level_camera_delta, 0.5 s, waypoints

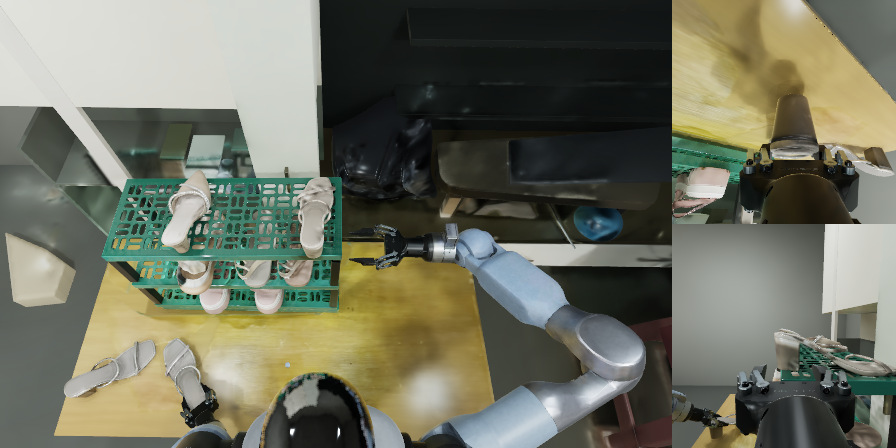R 46 877 437, -100 0 2, 2 -1 100, 69. L -416 1288 158, -52 59 62, -77 0 -64, 57. Camera 1361, 1 87 49, 100 -1 0

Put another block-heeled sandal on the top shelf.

R500500500500500500501 L500467501500500500459
